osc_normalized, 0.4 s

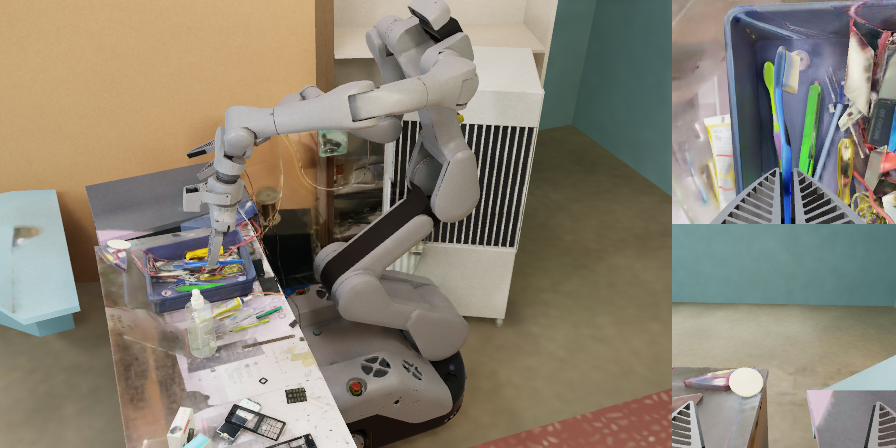R 465 -230 180, 93 0 -37, 0 -100 1, 119. L 521 157 121, 24 -3 -97, -16 -99 -1, 6. Base. Camera 796 1662 1254, -31 -76 -56, -93 38 0

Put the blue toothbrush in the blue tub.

[0.000, 0.000, 0.000, 0.000, 0.000, 0.000, -0.98, -0.017, -0.026, -0.427, -0.010, -0.004, -0.058, 0.68, 0.000, 0.000, 0.000]
